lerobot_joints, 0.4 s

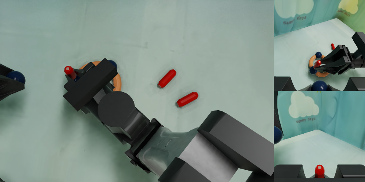R joints 55 110 33 69 5 1, 273 139 62, 63 76 -14, 77 -64 0, 14. L joints 33 75 53 -68 63 69, 227 222 146, 49 -75 -46, -69 -65 32, 31. Camera 85 -15 649, 28 3 -96, 9 -100 0
{"right_j1.pos": 55.4, "right_j2.pos": 110.4, "right_j3.pos": 33.2, "right_j4.pos": 69.2, "right_j5.pos": 4.7, "right_j6.pos": 0.8, "right_grip.pos": 19, "left_j1.pos": 33.4, "left_j2.pos": 75.2, "left_j3.pos": 52.8, "left_j4.pos": -67.8, "left_j5.pos": 62.7, "left_j6.pos": 68.9, "left_grip.pos": 42}

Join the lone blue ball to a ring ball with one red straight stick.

{"right_j1.pos": 55.6, "right_j2.pos": 112.8, "right_j3.pos": 32.5, "right_j4.pos": 73.0, "right_j5.pos": 5.4, "right_j6.pos": 0.8, "right_grip.pos": 0, "left_j1.pos": 33.4, "left_j2.pos": 75.2, "left_j3.pos": 52.8, "left_j4.pos": -67.8, "left_j5.pos": 62.7, "left_j6.pos": 68.9, "left_grip.pos": 0}
